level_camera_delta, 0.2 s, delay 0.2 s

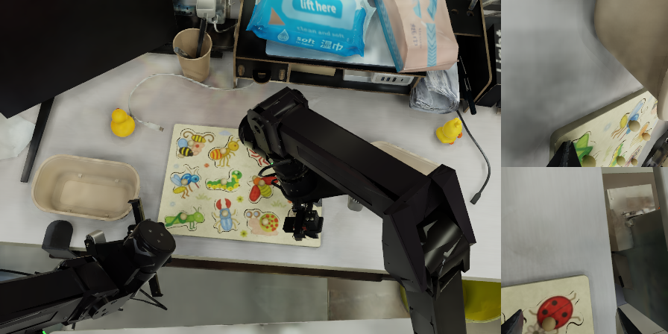R 124 781 249, 35 89 -29, -18 -24 -95, 59. L -144 831 241, 15 76 63, -15 -61 78, 0. Camera 850, 2 91 40, 100 -2 0

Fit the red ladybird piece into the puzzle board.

R515478492504500505501 L500469499499500499500
